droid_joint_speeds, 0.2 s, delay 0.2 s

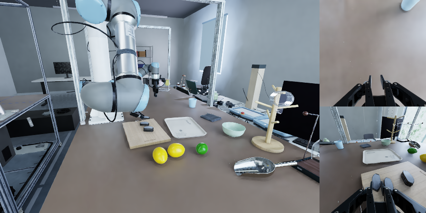R joints -11 -77 116 -120 36 134, 240 -248 66, 78 -23 -59, -29 -96 0, 29. L joints -38 -123 -97 -90 -115 -61, 469 191 103, 0 0 -100, -1 -100 0, 33. Camera 49 -1247 464, 29 91 -31, 95 -31 0

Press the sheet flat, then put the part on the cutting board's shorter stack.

[0.00, 0.00, 0.00, 0.01, 0.00, -0.01, 1.00, 0.00, 0.00, 0.00, 0.00, 0.00, 0.00, 0.62]
